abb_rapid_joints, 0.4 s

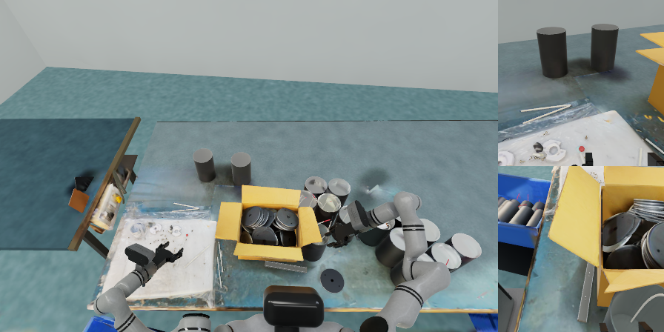R joints 51 68 -86 -55 -81 -110 103, 363 -209 208, -3 60 -80, 100 5 0, 39. L joints 4 -98 32 95 101 97 -128, 338 417 153, 77 -32 -56, -38 -92 0, 64. Camera -94 77 1181, 65 3 -76, 3 -100 -2
T_ROB_R: MoveAbsJ [50.6,67.6,-85.8,-54.6,-81.1,-110.2,102.7], vmax, fine, tool0;
T_ROB_R: g_MoveTo 39.5;
T_ROB_L: MoveAbsJ [3.9,-97.7,31.5,95.5,101.3,97.0,-128.0], vmax, fine, tool0;
T_ROB_L: g_MoveTo 64.2;

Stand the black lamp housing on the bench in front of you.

T_ROB_R: MoveAbsJ [46.8,74.8,-88.0,-62.9,-84.2,-103.5,106.5], vmax, fine, tool0;
T_ROB_R: g_MoveTo 26.2;
